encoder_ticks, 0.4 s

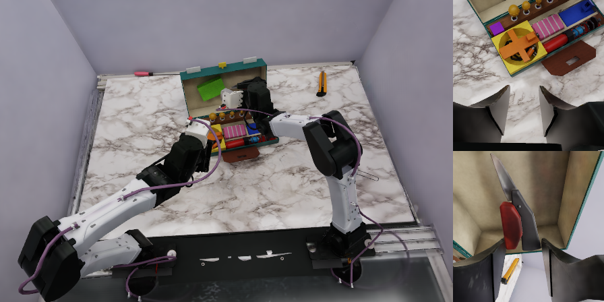R joints 29 124 79 28 18 -80, 562 -92 123, 94 17 -31, 32 -3 95, 51. L joints -44 65 40 -7 -21 -13, 278 110 149, 81 -29 -51, -34 -94 0, 42. Camera -127 40 890, 48 -1 -88, -5 -100 -2
2375,3463,2945,2366,2251,1135,51,1542,2792,2501,1964,1809,1902,42

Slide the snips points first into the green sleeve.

2378,3502,2983,2406,2270,1139,10,1542,2792,2501,1964,1809,1902,42
